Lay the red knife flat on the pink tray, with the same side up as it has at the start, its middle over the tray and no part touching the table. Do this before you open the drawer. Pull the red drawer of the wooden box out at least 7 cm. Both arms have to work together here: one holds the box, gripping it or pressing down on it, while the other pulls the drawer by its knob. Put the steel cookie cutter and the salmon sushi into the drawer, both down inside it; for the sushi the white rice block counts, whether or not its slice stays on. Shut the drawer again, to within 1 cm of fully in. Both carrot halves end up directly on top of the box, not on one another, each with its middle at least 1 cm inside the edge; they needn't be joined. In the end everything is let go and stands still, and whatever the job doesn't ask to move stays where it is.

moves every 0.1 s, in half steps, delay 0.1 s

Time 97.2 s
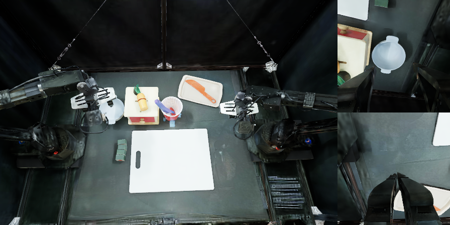C566 R572708336500600500400500498000 L434683333501600499405501470064

L486508491
L487508489
L488508492
L495506494
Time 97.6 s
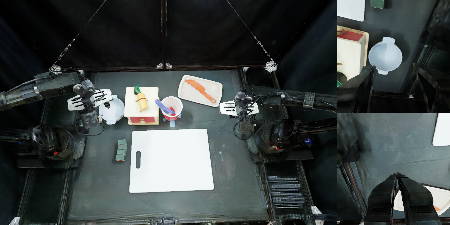C566 R572708336500600500400500498000 L431684332501600499405501470064

L499504497
L501504498
L500504500
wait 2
L503504499
L501504498
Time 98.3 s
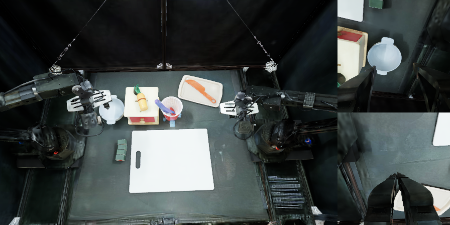C566 R572708336500600500400500498000 L431684331501600500405501470064

hold
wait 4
R500500500499500502540
R502500501500500500540
R500500500500500500540
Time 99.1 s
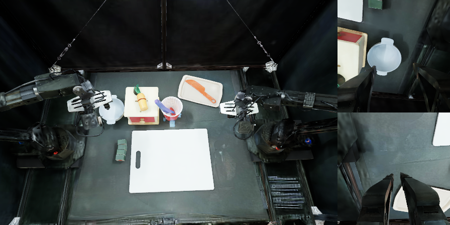C566 R572708336500600500400500498020 L431685331500600499404500470064

R502500501500500500525
R502500501500500500511
hold
hold
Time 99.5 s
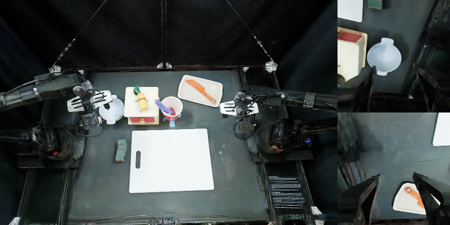C566 R572708336500600500400500498054 L431685331500600499404500470064

hold
hold
hold
hold
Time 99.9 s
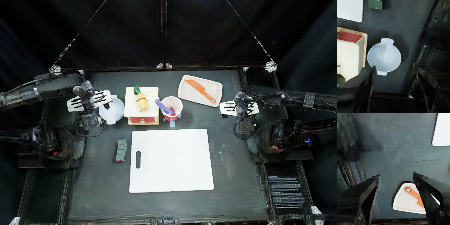C566 R572708336500600500400500498054 L431685331500600499404500470064

hold
hold
hold
hold
